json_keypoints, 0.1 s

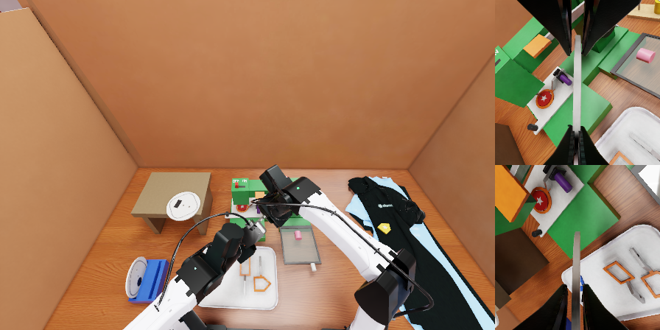R 324 19 244, 27 31 -91, -63 -66 -41, 13. L 262 81 238, 74 -37 -56, -63 -66 -40, 5. Camera -41 52 863, 70 5 -71, 3 -100 -3
{"right": {"points": [292.2, -17.8, 353.4, 334.6, 30.1, 250.5, 313.6, 8.0, 237.0]}, "left": {"points": [172.7, 125.6, 304.7, 253.9, 72.8, 232.7, 269.5, 89.1, 242.5]}}

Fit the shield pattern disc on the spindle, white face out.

{"right": {"points": [292.6, -16.1, 348.8, 330.7, 26.3, 242.7, 318.0, 13.0, 234.7]}, "left": {"points": [173.0, 125.7, 305.0, 255.4, 74.3, 233.8, 268.1, 87.5, 241.8]}}
